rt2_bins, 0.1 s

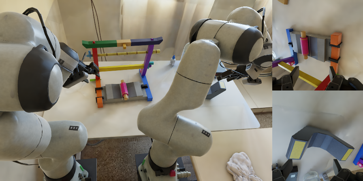R 412 -652 163, 33 40 -86, -21 91 35, 83. L 410 84 216, 29 -48 -83, -6 86 -51, 66. Camera -317 -1 922, 66 -13 -74, -12 -99 7

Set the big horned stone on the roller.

0 128 128 128 128 128 128 14 128 128 128 128 128 128 64
